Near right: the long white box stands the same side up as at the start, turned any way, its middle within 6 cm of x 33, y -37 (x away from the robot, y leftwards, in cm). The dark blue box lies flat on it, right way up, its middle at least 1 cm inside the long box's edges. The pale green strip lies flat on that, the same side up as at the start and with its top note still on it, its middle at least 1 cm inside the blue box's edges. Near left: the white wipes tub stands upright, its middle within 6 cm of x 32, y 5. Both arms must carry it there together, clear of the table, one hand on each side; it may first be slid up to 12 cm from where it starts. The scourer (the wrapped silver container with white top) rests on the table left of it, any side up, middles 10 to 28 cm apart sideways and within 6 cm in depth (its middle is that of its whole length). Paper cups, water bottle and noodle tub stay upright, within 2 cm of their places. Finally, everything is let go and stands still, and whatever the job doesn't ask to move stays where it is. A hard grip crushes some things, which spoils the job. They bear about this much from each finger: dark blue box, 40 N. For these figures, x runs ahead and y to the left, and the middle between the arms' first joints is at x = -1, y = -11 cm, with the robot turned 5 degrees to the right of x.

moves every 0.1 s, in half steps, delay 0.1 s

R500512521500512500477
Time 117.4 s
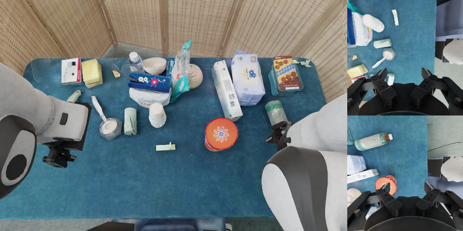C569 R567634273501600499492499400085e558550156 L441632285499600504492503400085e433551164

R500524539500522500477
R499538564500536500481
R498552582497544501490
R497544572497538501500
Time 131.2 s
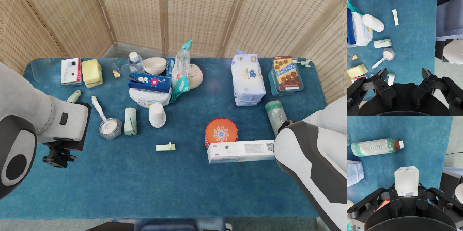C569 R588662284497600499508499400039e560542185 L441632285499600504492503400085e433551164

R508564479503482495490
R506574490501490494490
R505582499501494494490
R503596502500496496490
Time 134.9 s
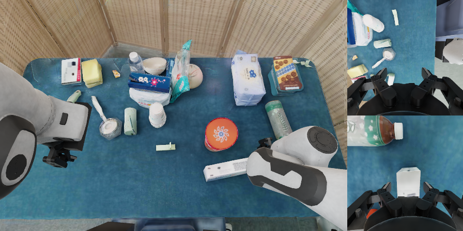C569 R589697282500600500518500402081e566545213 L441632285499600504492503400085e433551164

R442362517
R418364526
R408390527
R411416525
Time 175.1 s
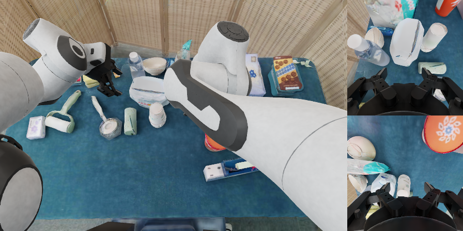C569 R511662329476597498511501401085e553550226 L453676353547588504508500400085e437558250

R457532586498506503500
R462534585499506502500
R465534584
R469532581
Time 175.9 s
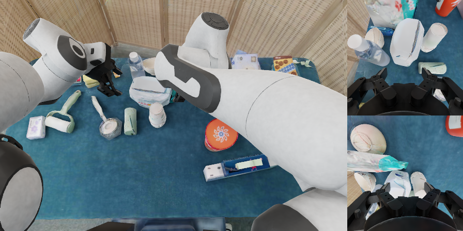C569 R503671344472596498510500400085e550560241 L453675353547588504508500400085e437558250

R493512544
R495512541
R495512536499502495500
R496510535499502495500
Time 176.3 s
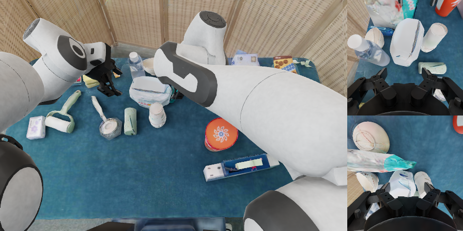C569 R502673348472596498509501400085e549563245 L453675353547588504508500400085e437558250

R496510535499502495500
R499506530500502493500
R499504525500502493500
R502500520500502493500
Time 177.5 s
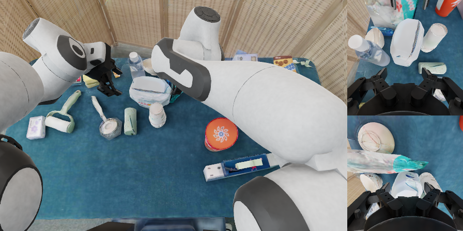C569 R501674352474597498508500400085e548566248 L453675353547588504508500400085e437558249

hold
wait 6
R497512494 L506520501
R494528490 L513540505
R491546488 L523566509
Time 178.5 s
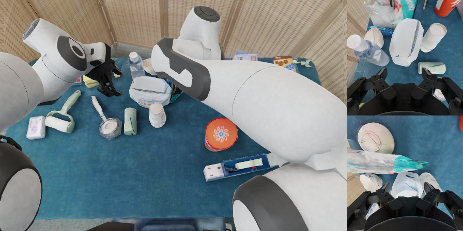C569 R501675352474597497508499400085e548567249 L453676352547588503508499400085e437558250

R491564488 L530590515
R492554493 L526580520
R494550499506500501500 L523580520
R496544502506500501500 L522574522
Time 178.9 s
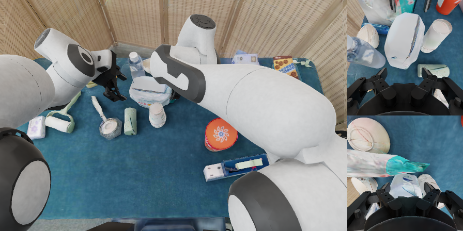C569 R500682350475597495509497400085e547569251 L457685351548588502509497400085e438561253

R498532503508500502500 L516556523505500503500
R495524504508500502500 L515544525505500503500
R491518504508500502500 L513532526505502503500
R478512506505500503500 L508524526506502501500
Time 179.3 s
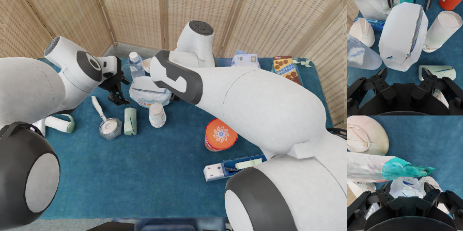C569 R500686350475597495508497400085e546570252 L459691350547588502509497400085e439563256

R468508507505500503500 L505520524506502501500
R469506510505500503500 L502518524506500501500
R469506517505502503500 L496518523
R470508520505502503500 L492518521
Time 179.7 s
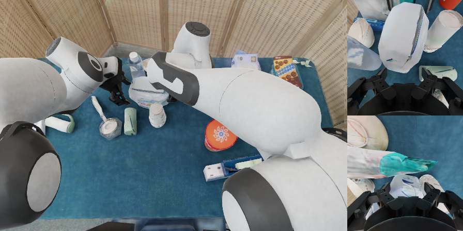C569 R497686350475597495509498400085e545571252 L459691351547588502509498400085e439563256

R469508521 L491518520
R473510519 L492518518
R475510520 L490518517
R475510520 L486518515
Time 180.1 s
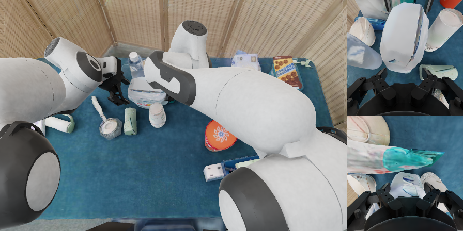C569 R495686351475597496509498400085e545572252 L458691351547588503509498400085e438563256

R474510522 L486518513
R476510521 L487518514
R480510518 L490518513
R485508514 L496518511
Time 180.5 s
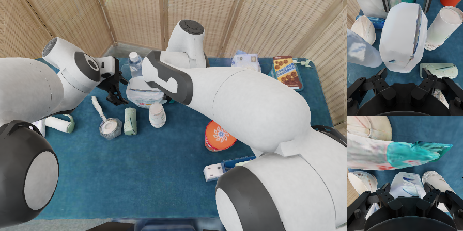C569 R493686353475597497509499400085e544573253 L456691351547588503509498400085e438563256

R488508512 L497518512
R488508512 L498518511
R489508510 L498516511
R489506510 L501514510
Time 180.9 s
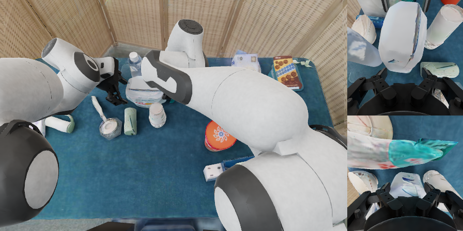C569 R493686353475597497509499400085e543574254 L456692351547588504509499400085e438564256

R492504507 L502510508
R493504505 L503504506
R494502503 L504502505
R495502501 L505498503
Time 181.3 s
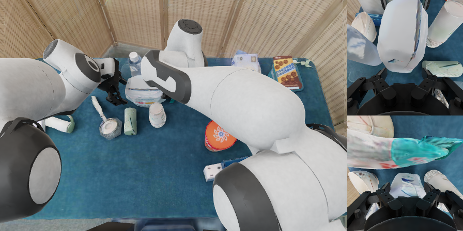C569 R492687354475597497508499400085e543575254 L455694352547588504509500400085e438565258

L506496501
L504496500
L504494500
L504494500
L504494500
L505496499
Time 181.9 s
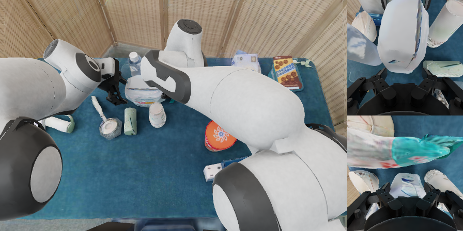C569 R492687354474597497508499400085e543575254 L455694353547588504509500400085e438565258

L505496499
L505496496
L505496496
R506504497501502503500 L505496496498504499500
R515506495500504504500 L505496496
R515520495500506507500 L505496496498506499500
R515530495500506507500 L505498496498508499500
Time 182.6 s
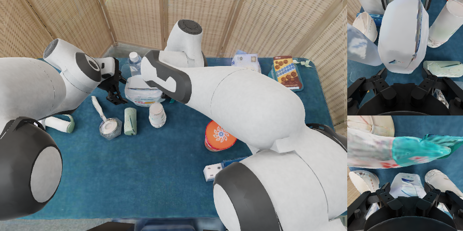C569 R492687354474596498508500400085e544575255 L455693353547588504509500400085e438565258

R513538494500506507500 L503500495498508499500
R510536494500504504500 L501502494497508501500
R507540492 L504502493497508501500
R504546493 L506504494497506501500
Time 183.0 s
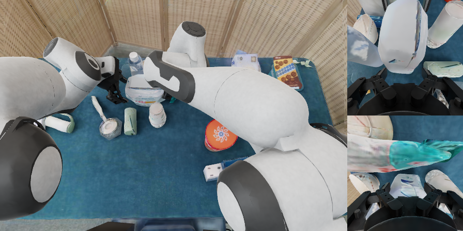C569 R493688355472596498506500400085e545575255 L456693353547588504507501400085e438565258

R502548492 L507504495
R495548493 L514504496
R491548492 L517504498
R483548493 L523504500
R483548493 L525504501
R483548493 L526504499
R483548493 L524504498
R483548493 L524504498
R483548493 L524504498
R483548493 L524504498
R483548493 L524504498
R483548493 L524504498
R483548493 L524504498
R483548493 L524504498
R483548493 L524504498
R483548493 L524504498
R483548493 L524504498
R483548493 L524504498
R500500500500500500500 L500500500500500500500
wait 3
R513500498500502496500
R524498495499506490500 L499500502498502499500
R524502495501508487500 L500502504498504499500
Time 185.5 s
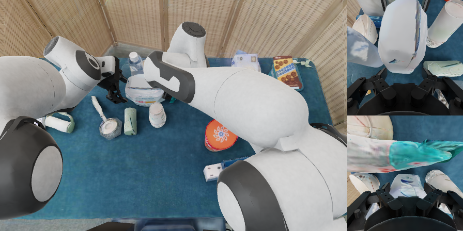C569 R493688355472596499505500400085e545575255 L456693354547588503506501400085e438565258

R522504494500508484500 L500504504498506499500
R519518495501506487500 L499506506498508499500
R516530496500504488500 L499508506500508500500
R516532496500502493500 L500506504500508500500
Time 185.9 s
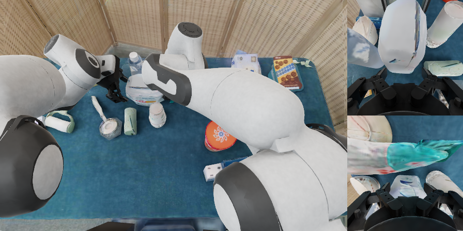C569 R494689355476597499502500400085e543575255 L456692354547588502504500400085e438566259

R516538496500500493500 L501506505
R516544496 L501506505
R515544495500500496500 L503506506
R512544495499500497500 L505506507
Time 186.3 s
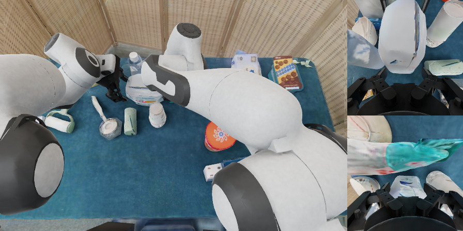C569 R494689355477597500501500400085e543575255 L456692355547588501502500400085e438566259

R506540494499500502500 L508506507
R499530495499498506500 L509508505
R494530494498498511500 L510510503
R487528495498498511500 L515510502
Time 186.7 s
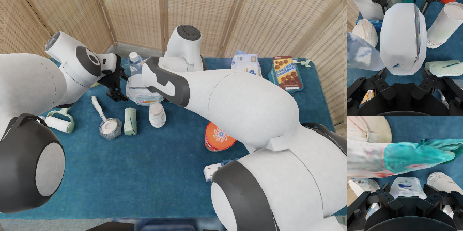C569 R494691355476597500500500400085e543576255 L457692355548588501501500400085e438567260

R482528494499498509500 L521510500
R482528494500498507500 L519510499
R482528494500498507500 L519510499
R482528494500498507500 L519510499
R482528494500498507500 L519510499
R482528494500498507500 L519510499
R482528494500498507500 L519510499
R482528494500498507500 L519510499
R482528494500498507500 L519510499
R482528494500498507500 L519510499
R482528494500498507500 L519510499
R482528494500498507500 L519510499
R482528494500498507500 L519510499
R482528494500498507500 L519510499
R482528494500498507500 L519510499
R481508496500498507500 L503510499
R481488496500498507500 L489510498
R477484496500498507500 L478510499
R473480496499498506500 L469510498
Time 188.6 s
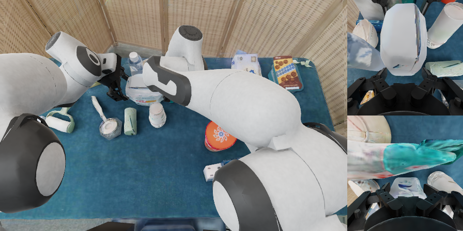C569 R493691355475597500500500400085e544576255 L457692356548588501501500400085e438567260

R475480495 L467512497
R482480494499498502500 L467512497
R506480494499496497500 L470512499
R527480493499496495500 L474512501
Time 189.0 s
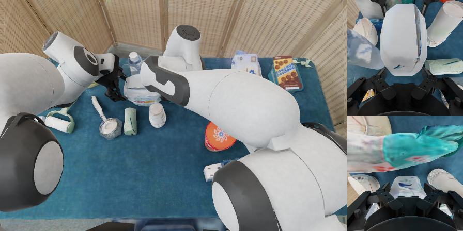C569 R491690355474597501501501400085e543576255 L456692355548587500500500400085e437567260

R537482492498496492500 L476512502
R540484491499494490500 L476512502
R542486492497492489500 L474512501
R538496490497492489500 L476512502
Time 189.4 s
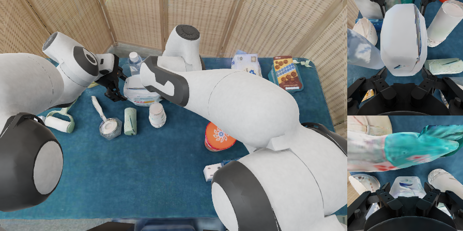C569 R492690355475597501501501400085e543576255 L455692355548588500500500400085e437567260

R536502491496492491500 L477508503
R532508489495494493500 L483502506
R531510490497494494500 L492498507
R530510492497494494500 L498496508
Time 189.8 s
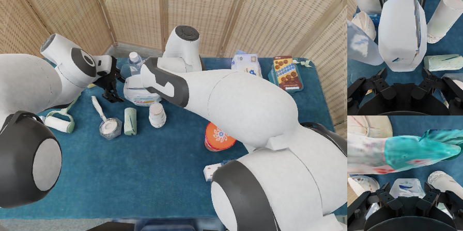C569 R492692355476597500502501400085e543577256 L452694355548588500501499400085e436568260

R529510494499494495500 L501498505
R528510496499494495500
R527506497500494493500
R527502497501494494500
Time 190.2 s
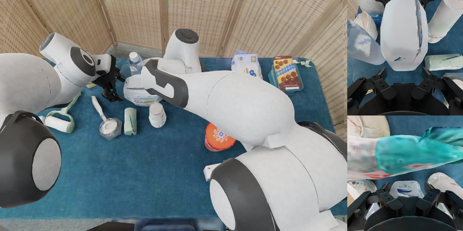C569 R493694354477597499502500400085e543578256 L452693355548588500501500400085e436568260

R526496499501494494500
R526492499500494496500
R529490498499494495500
R529490498499494495500
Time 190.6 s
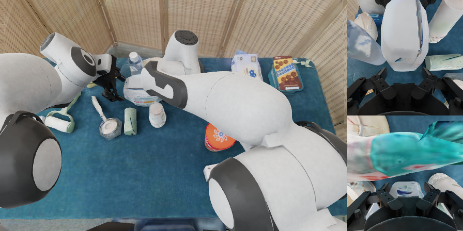C569 R493695355477597500502500400085e542578257 L453693356547588501501500400085e436568260

R525490496499494495500
R517490494498496496500
R510488492
R503488490
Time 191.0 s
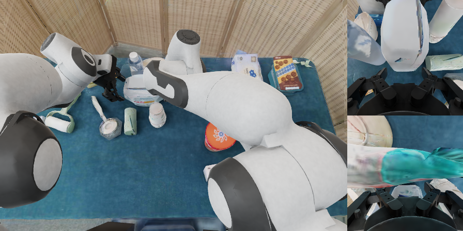C569 R496696355479598500504501400085e542578257 L453694356547588501501500400085e436568260

R501490491
R501496494
R500500496
R502504497
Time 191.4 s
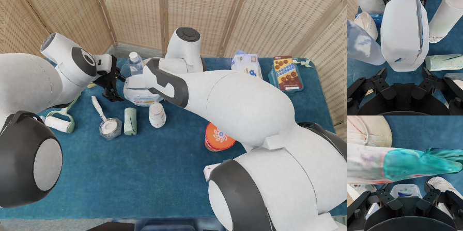C569 R496694354479598499505500400085e542577256 L453694356547588501501500400085e436568261

R502504497
R501504498
R501504498
R499504497
R499504497
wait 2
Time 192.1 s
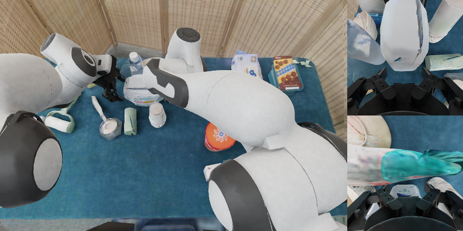C569 R496694354480598498505499400085e542577256 L452694355547588500501500400085e436568261

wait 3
R489500503500502507500 L509498501
R481500505502502513500 L516496500500502500500
R474500505502504517500 L521496500
R478500506503504515500 L518496501
R478502506501504514500 L515496502
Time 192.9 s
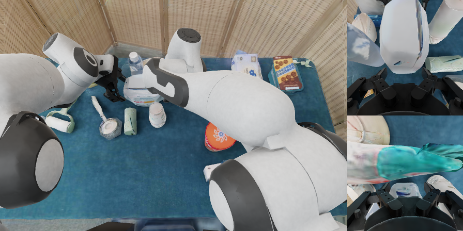C569 R494694354476597498504499400085e543577256 L455694355547588500500500400085e437568261

R477502507501504514500 L515496502
R473502507502504517500 L515496502
R470504508502502517500 L518496501
R473504507503502515500 L516496500
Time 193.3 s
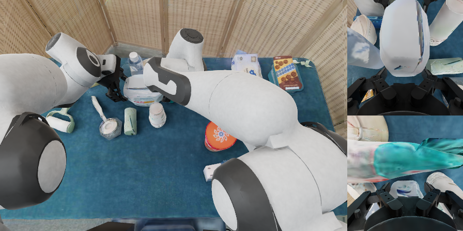C569 R493693354473596498502499400085e543577256 L456694356547588500500500400085e438568260

R478506506503500511500 L514496499
R479506504502500508500 L512496500
R481506505502500508500 L512496500
R481506505502500508500 L512496500
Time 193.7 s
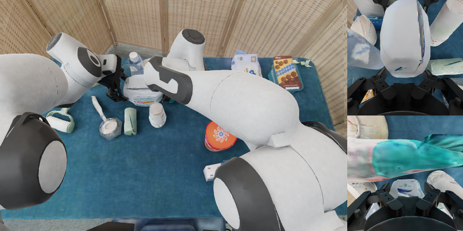C569 R492693354471596499501499400085e544577256 L456694356546589500500500400085e438568260

R481506505502500508500 L512496500
R485506503500500507500 L512496500
R485504503 L512496500
R486504501 L510496499
